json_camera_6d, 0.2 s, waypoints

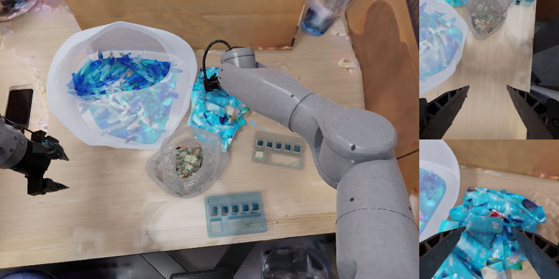R 45 -167 935, -9 -5 99, 98 -17 8, 82. L -348 81 715, 23 37 90, 19 89 -41, 70. Camera 848, 0 -41 -91
{"right": {"position": [0.045, -0.167, 0.935], "rotation": [-0.168, -0.984, -0.066, 0.982, -0.172, 0.076], "gripper": 0.082}, "left": {"position": [-0.348, 0.081, 0.715], "rotation": [0.954, -0.267, -0.136, 0.191, 0.892, -0.410], "gripper": 0.070}}

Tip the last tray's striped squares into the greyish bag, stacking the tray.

{"right": {"position": [0.055, -0.162, 0.926], "rotation": [-0.094, -0.994, -0.048, 0.993, -0.098, 0.073], "gripper": 0.083}, "left": {"position": [-0.348, 0.081, 0.715], "rotation": [0.954, -0.266, -0.137, 0.190, 0.893, -0.408], "gripper": 0.070}}
